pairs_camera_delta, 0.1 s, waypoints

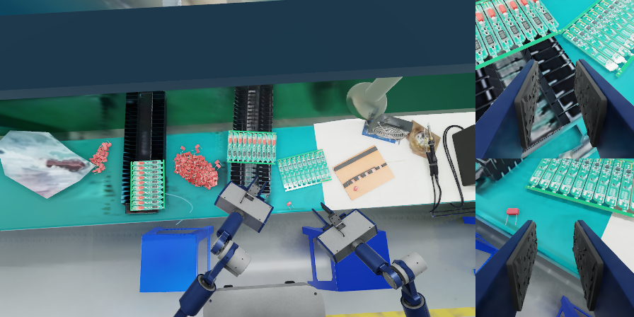R 265 167 1083, -40 -44 80, 83 -54 12, 27. L 70 82 1089, 39 -45 80, 85 51 -13, 26. Camera 1162, 0 -22 -97

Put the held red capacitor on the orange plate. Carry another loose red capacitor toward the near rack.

R: position x=-19 y=+0 z=+2 rotation rx=+0.6 ry=-0.1 rz=-0.2 grip=+1 | L: position x=-42 y=-18 z=+5 rotation rx=+0.0 ry=-1.7 rz=-7.6 grip=-1
